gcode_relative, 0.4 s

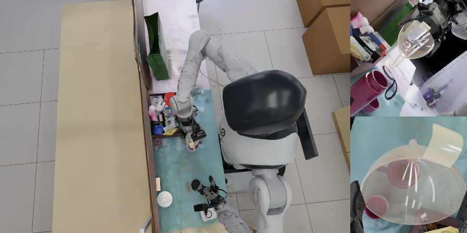R 231 -35 292, -18 64 -74, 95 31 3, 91. L 210 173 286, 51 -81 30, -63 -13 76, 110. Camera 342 167 1489, -3 -27 -96, -99 10 0

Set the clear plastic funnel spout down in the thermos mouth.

T1 G91 G1 X-2.4 Y-10.8 Z-5.6 A-9.7 B-2.0 C2.2 S50.3
T2 G91 G1 X-2.3 Y5.9 Z-0.9 A0.9 B-0.2 C-0.1 S109.7
